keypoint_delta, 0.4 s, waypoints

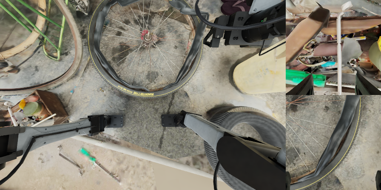R 254 257 223, 0 89 45, 100 0 0, 98. L -589 359 -59, -19 96 20, 79 3 61, 50. Camera 561, 1 98 17, 100 -1 0

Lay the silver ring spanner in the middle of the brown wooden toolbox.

R500500500 L504493500498500499504501505
